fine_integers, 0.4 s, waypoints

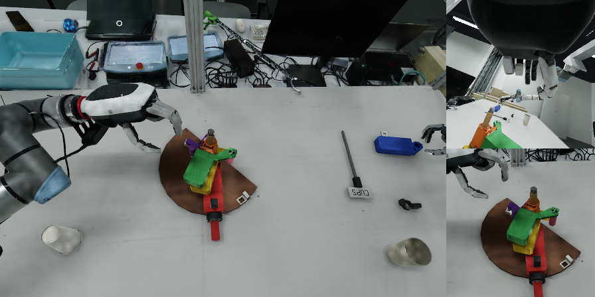R 640 -894 65, 12 63 -77, 98 -19 0, 50, tips -29 104 194, -30 168 195, -52 159 185, -19 106 114, -62 116 85. L 498 62 359, -82 -52 -24, -30 75 -60, 58, tips -66 -94 181, -64 -170 185, -84 -159 173, -37 -102 119, -79 -117 77. Camera 186 -29 844, 50 -7 -86, -6 -100 5
64014,-89434,6514,-20018,-16614,-7328,4981,-2910,10431,19426,-2951,16831,19501,-5154,15934,18498,-1861,10602,11396,-6217,11613,8476,49766,6224,35927,-926,-19002,8538,5762,-6612,-9366,18141,-6416,-17002,18466,-8369,-15903,17287,-3705,-10187,11915,-7950,-11695,7692

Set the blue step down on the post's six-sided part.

64322,-87555,4147,-20022,-16596,-7324,5750,-2912,10480,19402,-2957,16774,19483,-5154,15918,18490,-1850,10610,11382,-6215,11615,8474,49776,6221,35923,-917,-19013,8524,6042,-6612,-9366,18141,-6417,-16980,18459,-8369,-15900,17286,-3683,-10196,11894,-7946,-11697,7689
